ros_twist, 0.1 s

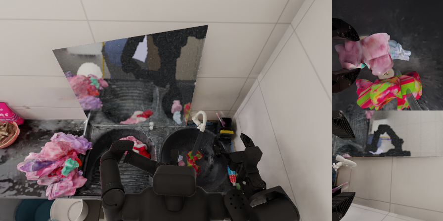R 268 -232 481, 95 12 -28, 13 -99 1, 105. L 266 -76 -127, 17 -23 -96, -3 -97 22, 50. Camera -102 47 1264, 53 -2 -85, -1 -100 2

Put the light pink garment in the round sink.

right_twist: {linear: {x: 0.000, y: 0.000, z: 0.000}, angular: {x: 0.00, y: 0.00, z: 0.00}}
right_gripper: {position: 0.105}
left_twist: {linear: {x: 0.003, y: 0.001, z: -0.020}, angular: {x: 0.00, y: 0.00, z: 0.00}}
left_gripper: {position: 0.009}
